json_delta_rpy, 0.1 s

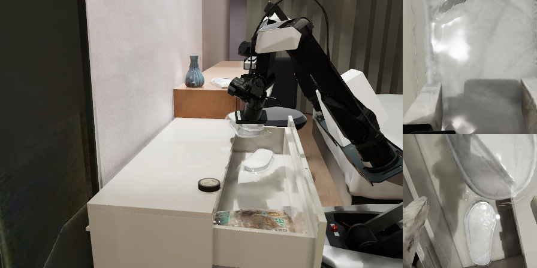R 271 -118 450, 15 41 -90, 94 -33 1, 101. L 293 60 360, 12 -63 -76, -98 -18 -1, 61. Camera 321 1316 699, 11 -95 -28, -99 -11 -1

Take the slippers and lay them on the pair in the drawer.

{"right": {"position": {"x": 0.2, "y": 2.1, "z": -2.6}, "rotation": {"roll": -0.2, "pitch": 0.1, "yaw": 1.0}}, "left": {"position": {"x": 0.5, "y": -1.0, "z": 0.8}, "rotation": {"roll": -0.1, "pitch": -0.1, "yaw": -0.9}, "grip": 0.21}}
